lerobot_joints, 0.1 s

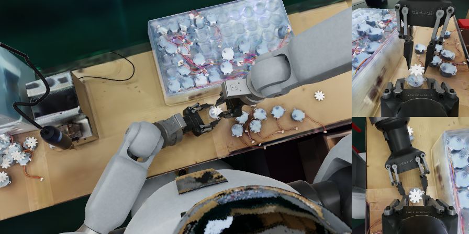R joints -136 -52 50 124 67 -18 0, 270 -145 53, 2 31 -95, 100 -8 0, 31. L joints 78 -71 5 -107 14 26 41, 272 -143 14, 19 -80 -57, -97 -23 -1, 50. Camera 97 34 1014, 19 -5 -98, -25 -97 0
{"right_j1.pos": -135.6, "right_j2.pos": -51.9, "right_j3.pos": 50.4, "right_j4.pos": 124.1, "right_j5.pos": 67.5, "right_j6.pos": -17.9, "right_j7.pos": -0.1, "right_grip.pos": 30, "left_j1.pos": 78.5, "left_j2.pos": -71.5, "left_j3.pos": 5.3, "left_j4.pos": -106.6, "left_j5.pos": 14.0, "left_j6.pos": 26.1, "left_j7.pos": 40.7, "left_grip.pos": 49}

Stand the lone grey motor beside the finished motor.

{"right_j1.pos": -137.2, "right_j2.pos": -53.2, "right_j3.pos": 52.1, "right_j4.pos": 123.9, "right_j5.pos": 68.8, "right_j6.pos": -18.6, "right_j7.pos": 1.1, "right_grip.pos": 19, "left_j1.pos": 78.5, "left_j2.pos": -71.5, "left_j3.pos": 5.3, "left_j4.pos": -106.6, "left_j5.pos": 14.0, "left_j6.pos": 26.1, "left_j7.pos": 40.7, "left_grip.pos": 35}
